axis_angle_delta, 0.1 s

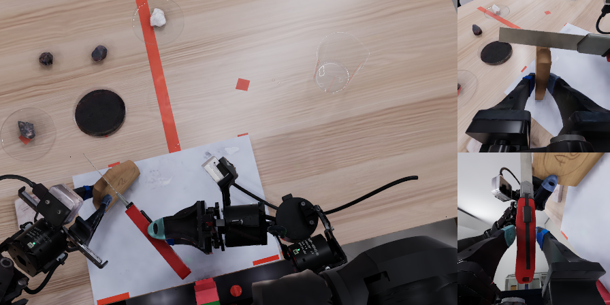R 158 49 114, 17 98 -6, -3 -5 -100, 30. L 242 118 59, 51 -71 -48, -81 -59 0, 16. Camera 43 -29 912, 24 -6 -97, -24 -97 0

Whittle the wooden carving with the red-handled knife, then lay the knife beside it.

right position: -1.0 -0.5 0.0; rotation: -0.67 0.74 0.10 1.4; gripper: 0.0
left position: -0.2 0.0 -0.4; rotation: 0.72 0.69 -0.10 1.9; gripper: 0.0
